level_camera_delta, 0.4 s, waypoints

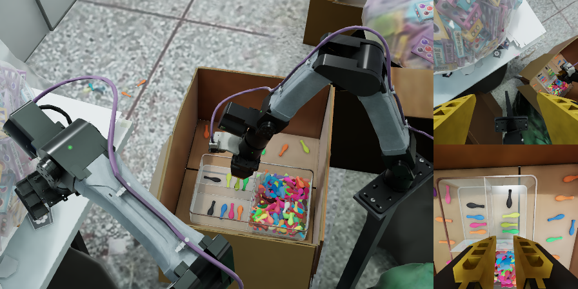R 55 1166 795, -29 96 5, 19 1 98, 22. L -260 791 504, -28 89 37, 78 -2 63, 93. Camera 1094, 0 80 60, 100 0 0

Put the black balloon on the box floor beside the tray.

R477514514504496509500
